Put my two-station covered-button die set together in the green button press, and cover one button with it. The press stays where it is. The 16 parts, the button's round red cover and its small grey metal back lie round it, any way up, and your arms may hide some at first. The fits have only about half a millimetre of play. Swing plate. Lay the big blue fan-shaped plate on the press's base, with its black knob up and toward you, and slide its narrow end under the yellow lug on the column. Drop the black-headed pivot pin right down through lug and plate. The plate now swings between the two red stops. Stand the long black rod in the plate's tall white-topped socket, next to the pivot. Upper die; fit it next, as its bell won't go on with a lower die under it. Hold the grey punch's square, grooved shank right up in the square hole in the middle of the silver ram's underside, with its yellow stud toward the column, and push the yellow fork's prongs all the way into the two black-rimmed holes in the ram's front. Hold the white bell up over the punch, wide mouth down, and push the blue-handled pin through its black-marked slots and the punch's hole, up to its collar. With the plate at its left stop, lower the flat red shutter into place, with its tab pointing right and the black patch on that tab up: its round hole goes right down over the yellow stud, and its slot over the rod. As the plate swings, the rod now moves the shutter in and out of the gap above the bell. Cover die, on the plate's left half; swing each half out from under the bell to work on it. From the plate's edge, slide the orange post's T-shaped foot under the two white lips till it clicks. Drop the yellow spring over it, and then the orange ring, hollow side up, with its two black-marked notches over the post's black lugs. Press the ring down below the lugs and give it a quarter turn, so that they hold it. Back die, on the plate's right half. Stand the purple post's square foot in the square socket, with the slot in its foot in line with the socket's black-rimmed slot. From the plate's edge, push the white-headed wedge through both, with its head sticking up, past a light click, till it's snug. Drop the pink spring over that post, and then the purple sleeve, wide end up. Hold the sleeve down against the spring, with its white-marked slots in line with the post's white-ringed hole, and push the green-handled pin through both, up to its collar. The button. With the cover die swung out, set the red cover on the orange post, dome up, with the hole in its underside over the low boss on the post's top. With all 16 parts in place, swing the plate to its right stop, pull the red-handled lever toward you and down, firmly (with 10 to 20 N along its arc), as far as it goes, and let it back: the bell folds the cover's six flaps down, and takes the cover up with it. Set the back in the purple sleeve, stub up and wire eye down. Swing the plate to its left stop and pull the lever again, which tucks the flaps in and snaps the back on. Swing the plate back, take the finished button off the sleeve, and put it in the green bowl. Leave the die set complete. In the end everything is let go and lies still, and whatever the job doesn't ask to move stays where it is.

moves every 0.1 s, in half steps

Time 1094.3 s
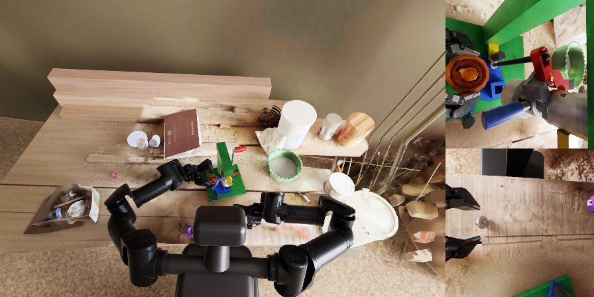C556 R543809342474596499501501600042e624728315 L501802397568571519527500404058e411743326

L498496501499462498490e497532469
L498496501500462500490e504538471
L501496502499460498490
L501496502499462498490
L501496502499462498490
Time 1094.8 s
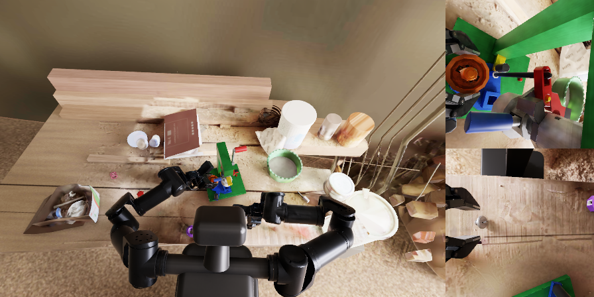C556 R543809342474596499501501600042e624728315 L500802398558572539556500417058e412751321

L501496502501462497490
L500498500501462497490
L500498500499460498490
L502498499499476496514
L502498499499494496513
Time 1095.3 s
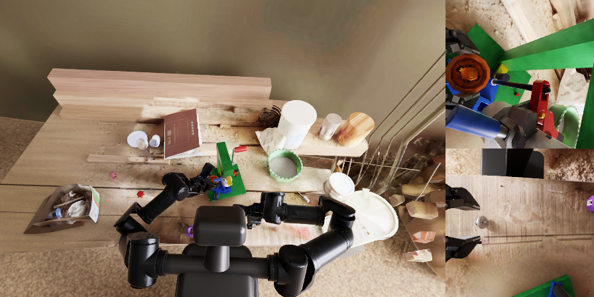C556 R543809342474596499501501600042e624728315 L500802398545571554576500436063e419760315

L501498502499500498510
L499494504
L499494504
L499494504
L499494504
L501492504502516499500
L501494502502532499500
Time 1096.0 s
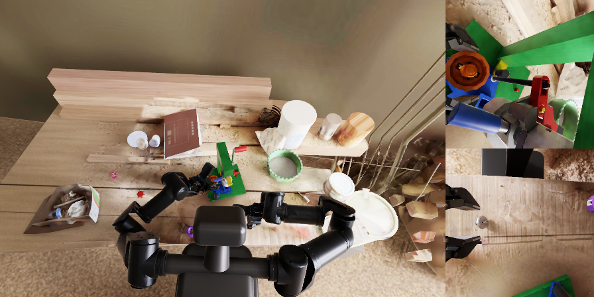C556 R543809342474596499501501600042e624728315 L501801397551571550571499429069e417758316

L495498504501538502500
L496500501501540502500
L497498503501540504500
L494500502501538504500
L498500505503522501475e496486512
